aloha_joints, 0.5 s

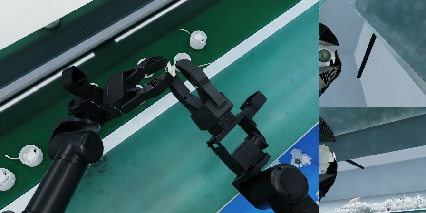R joints -2 -24 26 -112 -120 7 9, 502 -30 228, 77 58 27, 12 29 -95, 55. L joints -30 15 -35 -64 60 -16 -72, 497 -7 241, 9 -84 54, -99 -2 12, 36. Camera 148 37 768, 45 -4 -89, -9 -100 0
[-0.530, 0.263, -0.602, -1.117, 1.040, -0.274, -1.250, 0.38, -0.041, -0.425, 0.457, -1.947, -2.102, 0.118, 0.155, 0.58]

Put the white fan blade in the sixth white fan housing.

[-0.530, 0.263, -0.602, -1.117, 1.040, -0.274, -1.250, 0.31, -0.043, -0.423, 0.460, -1.948, -2.097, 0.116, 0.152, 0.37]
